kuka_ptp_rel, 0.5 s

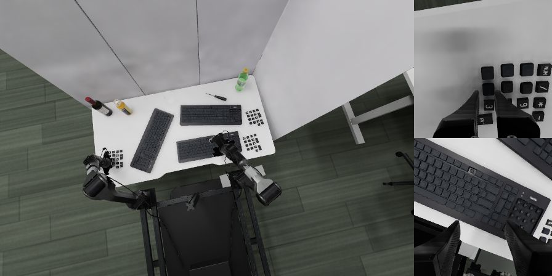R joints 27 68 -38 -4 52 5, 206 -214 140, 26 12 -96, 40 -91 0, 58. L joints 36 106 -54 -2 40 -46, 248 494 26, 2 1 -100, 100 -8 2, 19. Camera 49 -102 1230, 20 -4 -98, -19 -98 0

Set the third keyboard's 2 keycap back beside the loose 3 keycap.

R: GRIP(58.5)
L: PTP_REL {A1 -6.09, A2 -15.06, A3 8.95, A4 0.05, A5 3.29, A6 11.14}
L: GRIP(58.8)
